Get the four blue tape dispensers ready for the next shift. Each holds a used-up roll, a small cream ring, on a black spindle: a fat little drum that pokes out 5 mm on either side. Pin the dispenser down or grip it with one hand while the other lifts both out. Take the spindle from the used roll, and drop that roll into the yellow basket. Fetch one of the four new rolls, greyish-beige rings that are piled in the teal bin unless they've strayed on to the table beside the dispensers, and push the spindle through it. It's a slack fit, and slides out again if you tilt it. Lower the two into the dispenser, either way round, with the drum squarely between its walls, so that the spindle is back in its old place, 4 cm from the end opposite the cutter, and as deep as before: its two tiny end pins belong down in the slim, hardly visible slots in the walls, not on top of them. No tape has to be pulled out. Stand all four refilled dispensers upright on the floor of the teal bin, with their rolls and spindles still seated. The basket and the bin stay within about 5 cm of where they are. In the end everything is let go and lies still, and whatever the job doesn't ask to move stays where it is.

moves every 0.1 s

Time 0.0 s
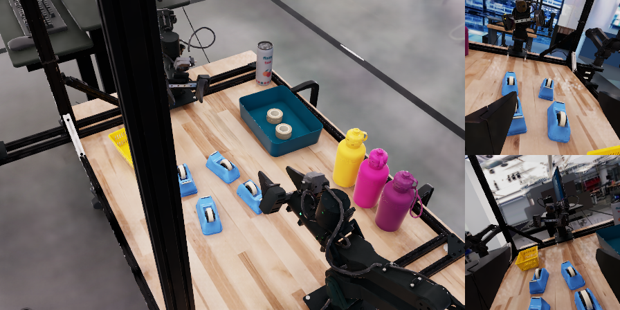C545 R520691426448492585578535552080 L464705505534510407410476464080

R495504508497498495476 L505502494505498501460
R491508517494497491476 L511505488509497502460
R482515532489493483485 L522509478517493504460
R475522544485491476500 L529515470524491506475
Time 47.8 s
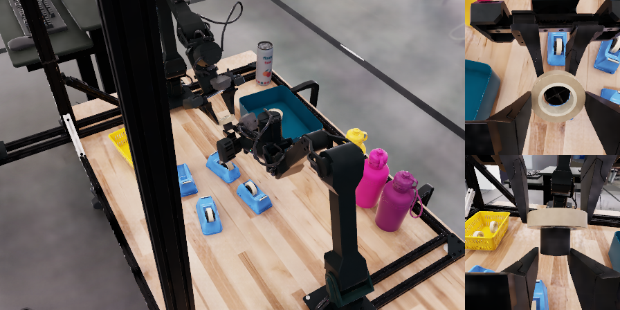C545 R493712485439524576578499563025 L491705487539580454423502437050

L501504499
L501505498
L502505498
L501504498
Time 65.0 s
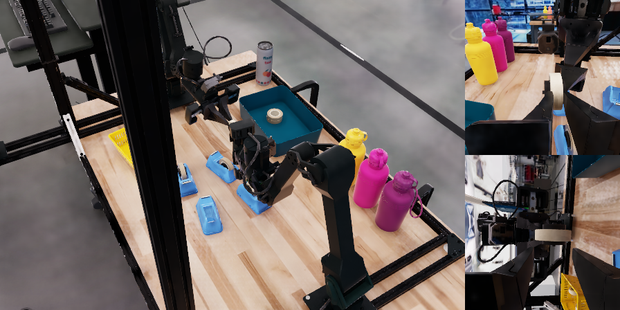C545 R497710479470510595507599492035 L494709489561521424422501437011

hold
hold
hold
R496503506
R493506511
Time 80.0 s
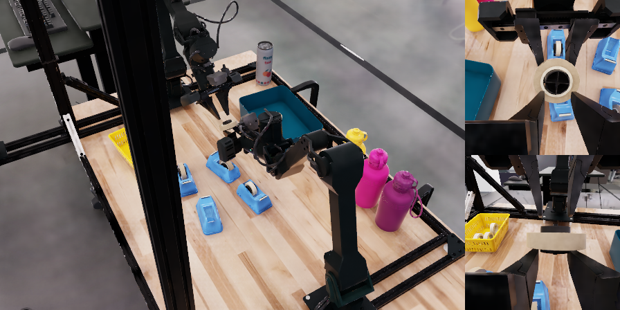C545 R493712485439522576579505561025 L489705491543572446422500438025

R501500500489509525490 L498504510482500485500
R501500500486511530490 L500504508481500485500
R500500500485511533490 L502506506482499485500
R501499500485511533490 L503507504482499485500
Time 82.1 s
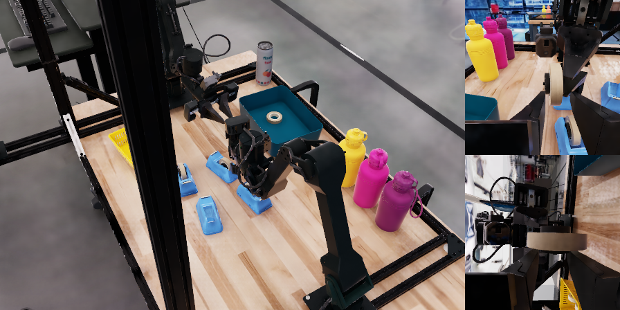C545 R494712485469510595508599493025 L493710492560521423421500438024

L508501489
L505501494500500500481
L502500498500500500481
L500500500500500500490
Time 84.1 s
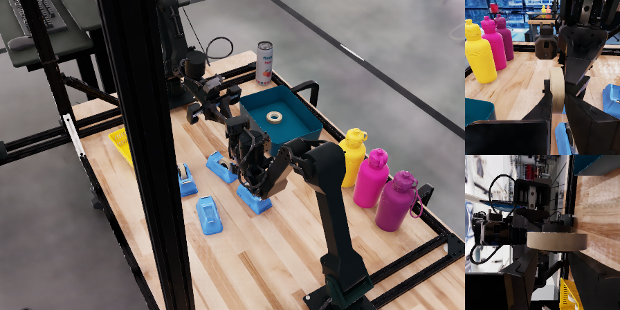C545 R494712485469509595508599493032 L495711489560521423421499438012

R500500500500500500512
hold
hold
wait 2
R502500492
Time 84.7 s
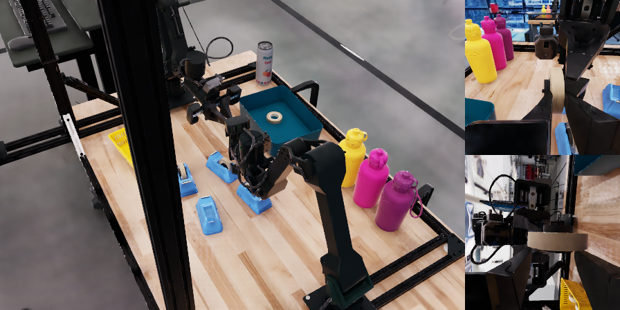C545 R494712485469509595508599493039 L495711489560521423421499438012

R505499484
R502497472500497490512
R498493465500495481512
R493491454500491471508 L497502491503503501490
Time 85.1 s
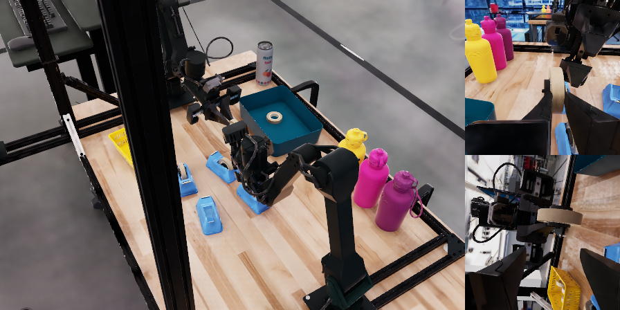C545 R494709473466515593526596494050 L495711489560522423421499439012

R492491448500489465500 L495505482505505503490
R490495445501488461500 L492507468509508505490
R491501445501488461500 L489509459512510506490
R491511445501488461500 L488509456513510507490
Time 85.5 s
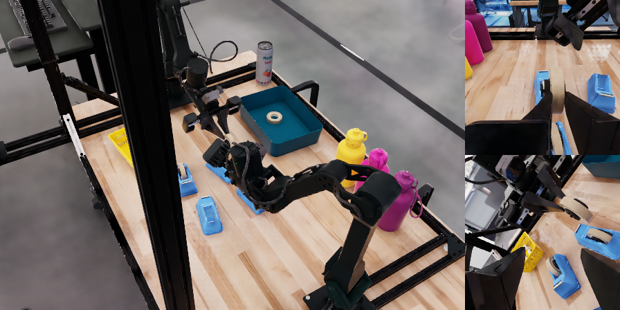C545 R490707451462534586571570504051 L491714476548537421414501448012

R491518446501488461500 L489510457513510507490
R491528446501488462500 L489510459512509506490
R491534447501489463500 L489511460510508506490
R493534453501490467500 L489512462509508505490
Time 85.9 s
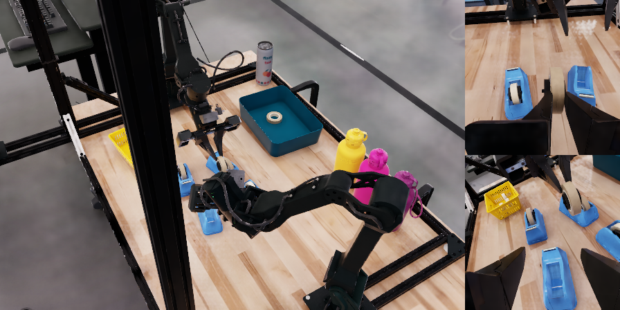C545 R486718430470551581595525519051 L486719460535553423409501459012

R494530459500491471500 L490512463509507504490
R496521472500494480500 L490512464508506504490
R497514481500496487500 L491512465507506504490
R499506492500498494500 L491512466507506504490
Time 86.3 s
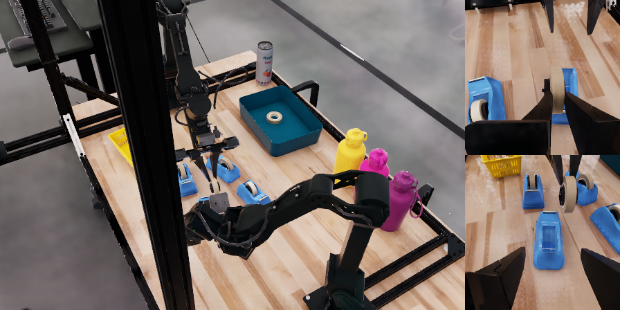C545 R485726419477558579596500528051 L482724446525563427405500468012

R499502498 L491512466507506503490
L492510471505505503490
L494508476504504502490
L497504487502502501490
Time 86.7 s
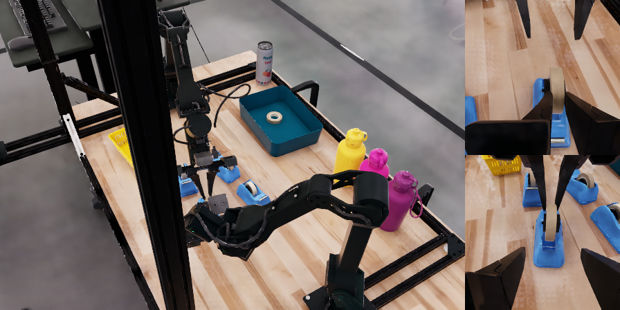C545 R485726419478558579596499528051 L479729435518569430404498474012

L499501496
hold
hold
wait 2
L501500500501500498490
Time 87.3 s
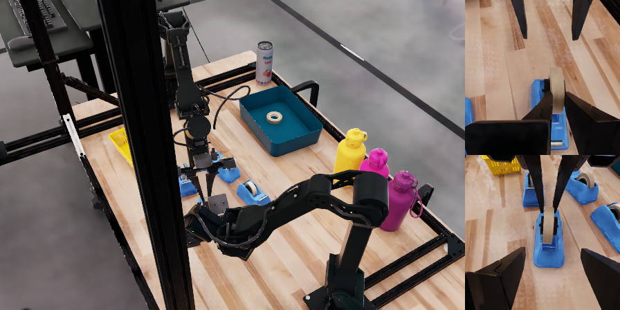C545 R485726419478558579596499528051 L479729435518570430403498474012

L503501501501499497490
L503503501
L501504500
L500505500
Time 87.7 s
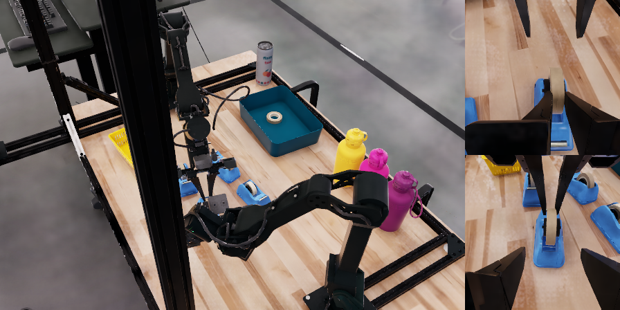C545 R485726419478558579596499528051 L480730435520569431404501473012

L499505500
L499505500
L500505500
L500505500
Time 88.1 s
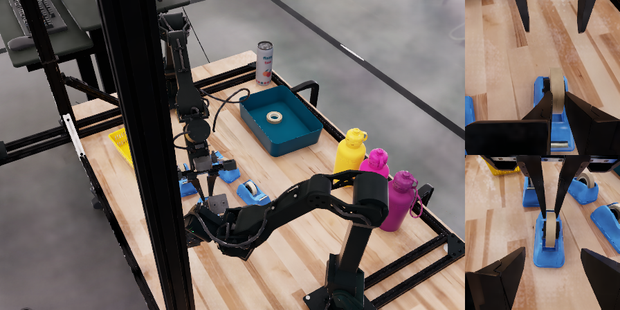C545 R485726419478558579596499528051 L480732435520569431404501473012

L500504500
L500504500
L500506500
L500506500
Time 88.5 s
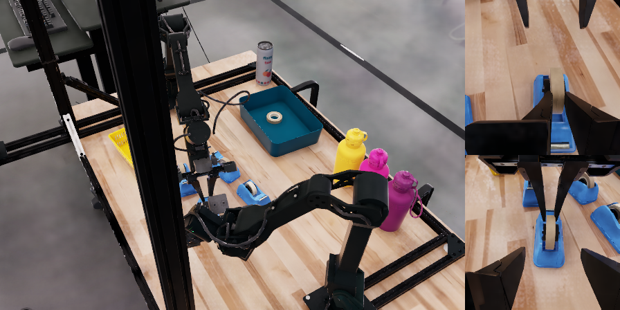C545 R485726419478558579596499528051 L480733435520569431404501473012

L500504500
L500504500
L500505500
L500506500
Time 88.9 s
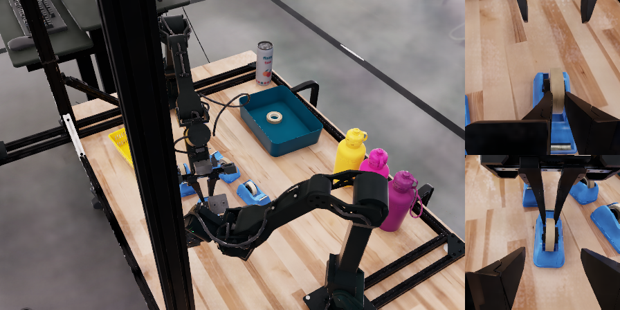C545 R485726419478558579596499528051 L480735435520569431404501473012

L500504500
L500504500
L500504501
L500506501
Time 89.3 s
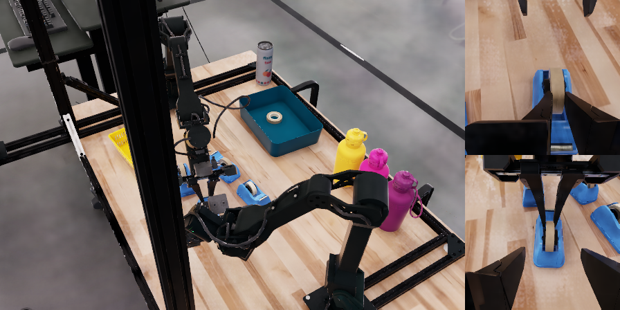C545 R485726419478558579596499528051 L480737435520569431404501473012

L500504500
L500502500
hold
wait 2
R508498505501498500500 L500500500500500499514
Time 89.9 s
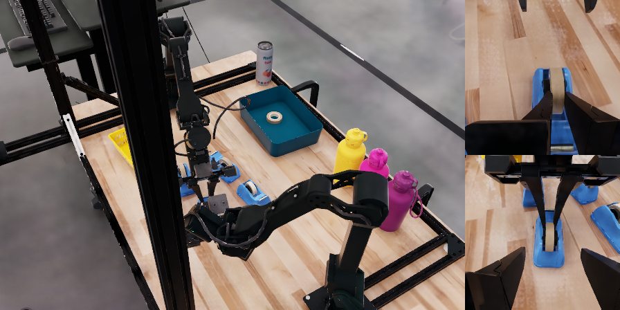C545 R485726419477558579596499528051 L480738435520569431404501473012

R515495510501495500500 L500500500500500499510
R530492521501491499500 L500491503500500500508
R540489528501487499500 L498483506
R547496533501484499500 L510478517502495501500
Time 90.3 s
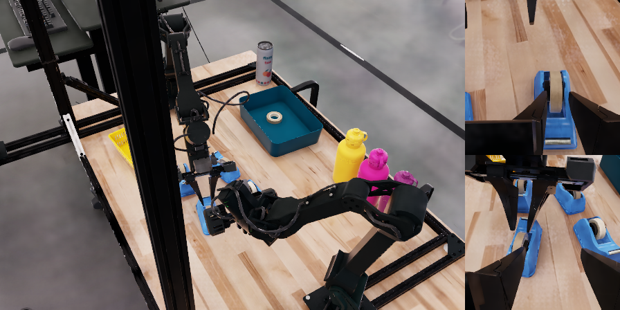C545 R498723428468557575591498540051 L480733437520570431404501473021

R549503534501483500500 L523479527505490502500
R547514532501485499500 L537486536507484504500
R542518529502486499500 L543493539507481504500
R530515521501490499500 L543503538507482504500
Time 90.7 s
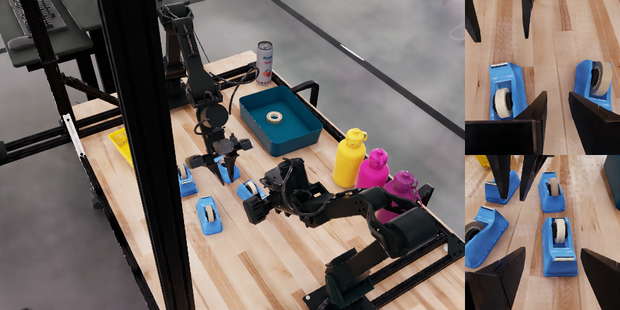C545 R516728440453557567581498558051 L495728450531577443412500452021

R521511514501492500500 L540509536507484504500
R509506506500496500500 L529510526505488503500
R504501502 L518507517503492502500
L508504507501496501500
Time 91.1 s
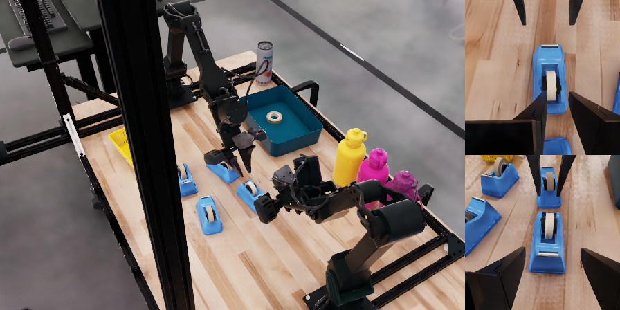C545 R519730443450558565578499562051 L505731459536581453420500440021

L502502502
hold
hold
hold
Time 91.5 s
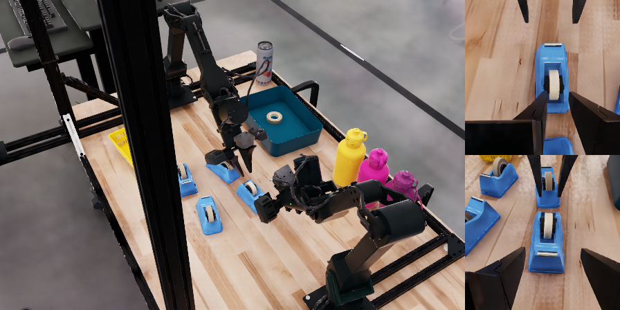C545 R519730443450558565579499562051 L505731460536581453420500439021

hold
R496507504 L501507498
R493514507 L502515496
R491517507 L504516495
R493519506 L504513494
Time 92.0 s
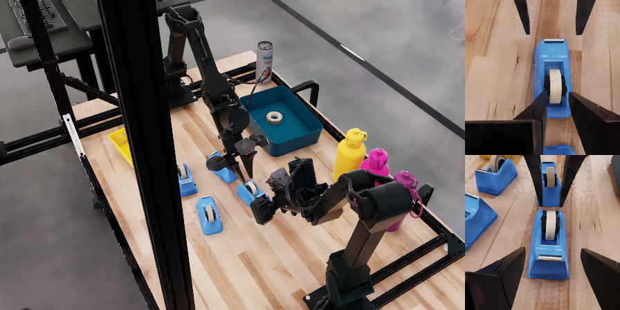C545 R517735445450557565579499562051 L506736458536581454420500439021

R495517504 L503507495500500500494
R497514503 L502504497500500500494
R499508501500500500478 L502502498
R500504499500500500478 L501502498
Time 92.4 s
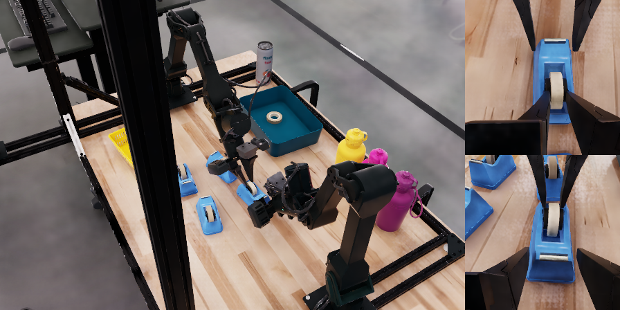C545 R516740446450557565578499562041 L507738457536581454421501439016

R500500499500500500487 L501501499500500500489
R500501499500500500491 L500500500500500499489
R500501500500500500491 L500500500500500500495
R501502499499500500491
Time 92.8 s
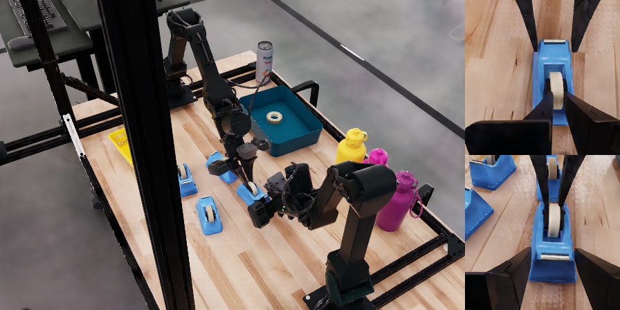C545 R516740446450557565579499562039 L507738457536581454421501439011

L500500500500500500495
L501492501
L501485501
L499474503499500499490
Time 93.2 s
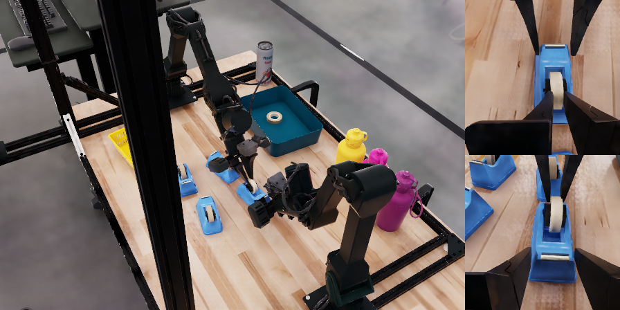C545 R516740446450557565579499562039 L507734457536581454421501439011

L498467504498500498490
R500500500500500500514 L491468520490500492490
R500501500500500500513 L484472535482500486490
R501487498500500500510 L480477544477499482490
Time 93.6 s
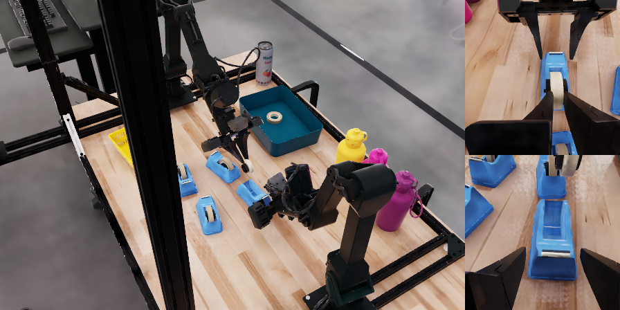C545 R516739446450557565579499562050 L503722467546567441421501439011

R503474496 L480474544476499481490
R498461504498506511483 L480475545477499481490
R493454514496511523482 L480475545477499482490
R485456527493517535489 L484480534482499486490
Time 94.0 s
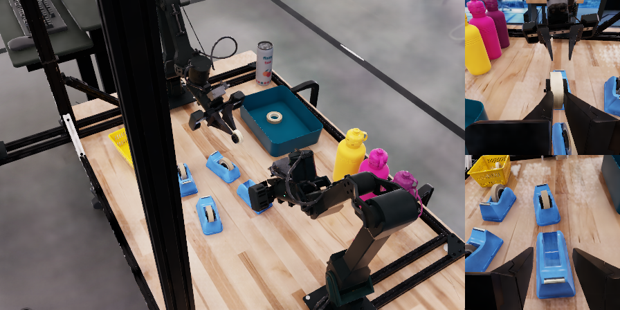C545 R515725449447550568583518552035 L496712484559531426422500438011

R480464532492520541500 L489486524487499490490
R478471535491522544500 L495492511494500495490
R478475535491523545500 L498497504
R478480535490522545500
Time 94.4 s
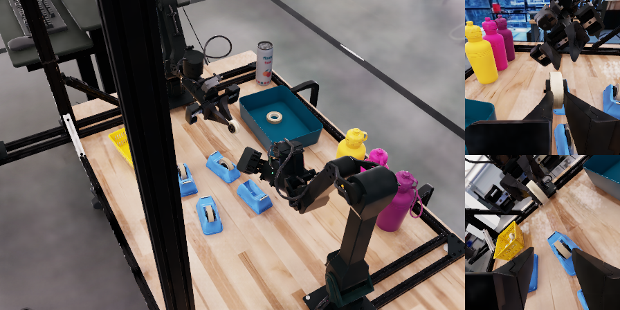C545 R506715463448527581568570521034 L494710489561522424422500437011

R479482535491522545500
R480485534491522544500
R481487532491521542500
R486490524493516531500
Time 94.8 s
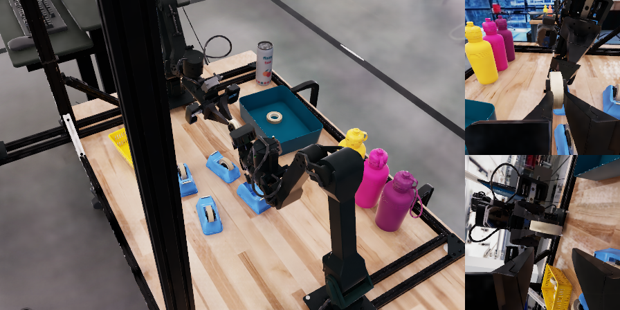C545 R498711476465512593520598495034 L494709489561522424422500437011

R490493517496510521500
R496497508499505510500
R498499502500501503500
hold
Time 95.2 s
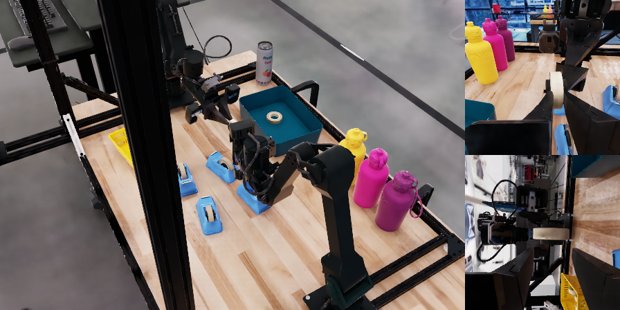C545 R497710479470510595507599492034 L494709489561522424422500437011

hold
R500498500
R500498500
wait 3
R497501506
R494504512
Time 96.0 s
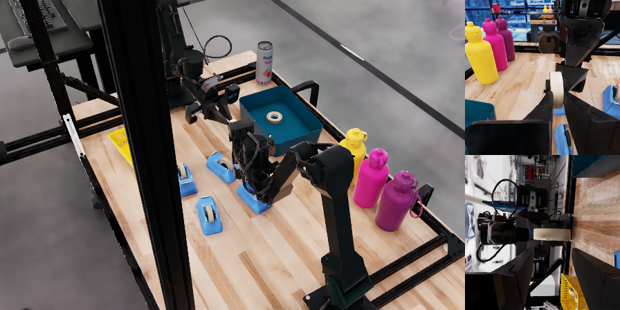C545 R496710480469510595508599492034 L494709489561522424422500437011

R494502516
R495502516
R496500511
R497500505
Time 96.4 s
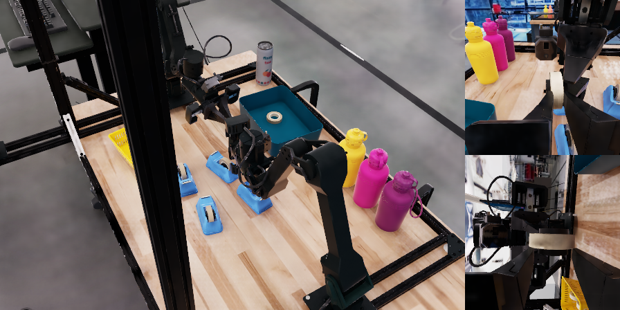C545 R494711485469510594508599492034 L494709489562522424422500437011

R499500502500501500479
R500500501500501500479
R501500501500500501487
R501501501500500500489
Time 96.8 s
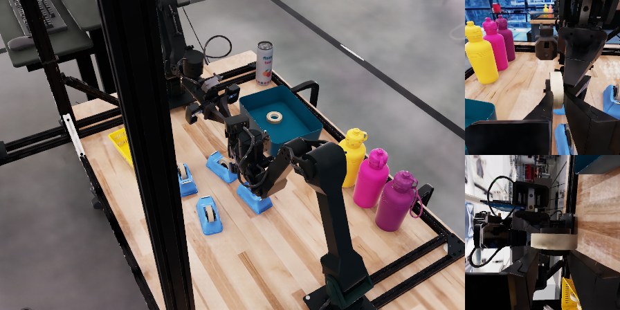C545 R494711485469509595507599493025 L494710489562522424422500437011

R500501500500500500489
R501500500500500500489
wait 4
L505501503
L508502506
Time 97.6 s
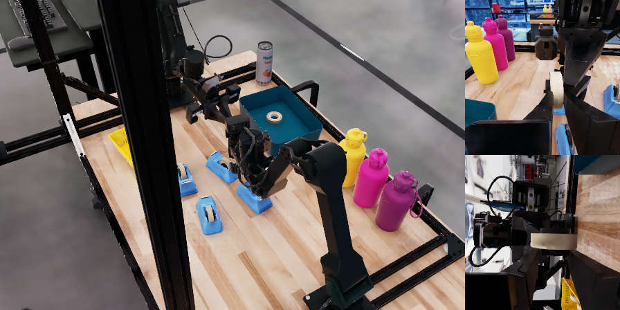C545 R494711485469509595507599492025 L495710489561522424422500438011

L512502510
L514501512
L502500522
L487500529
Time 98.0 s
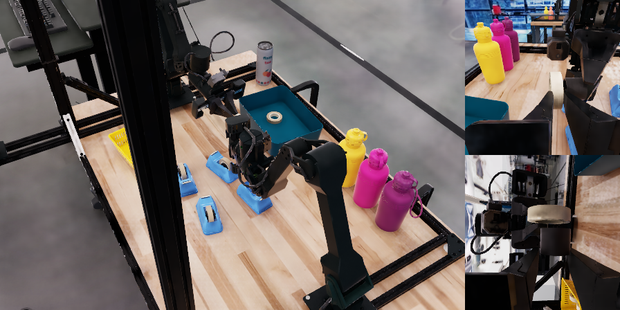C545 R494711485469510595508599492025 L497709496561521424422500438011

R499500500503498493490 L465504526506500504490
R499500500506495486490 L451505520510500508490
R499499500510492478490 L441509510516499513490
R499499500512491474490 L437509502518499516490
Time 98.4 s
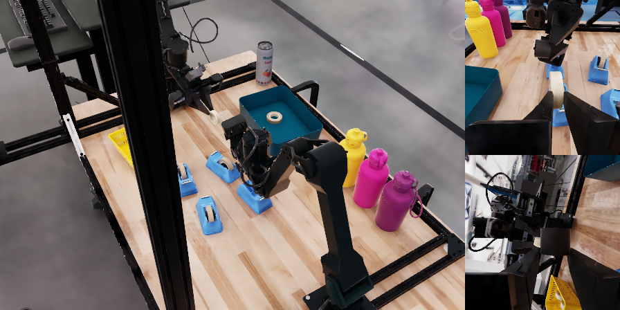C545 R494711485465509593524597500025 L480712502557537427421501439011

R499500499513490472490 L434509499519499516490
R499499499513490472490 L435512499518500516490
R499499500513490472490 L436516499517500515490
R499499500513490472490 L437519499517499514490
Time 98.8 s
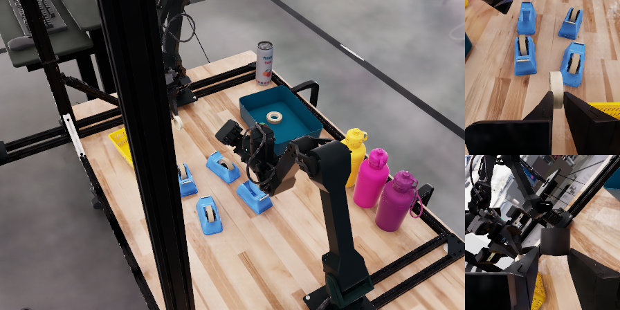C545 R493711485453509588561575525025 L450717502545568442421500439011

R500499500513490472490 L437523499517499513490
R499499500514490472490 L438525498516500512490
R499499500514490472490 L441525498514500511490
R499498500513490472490 L444525499513500511490
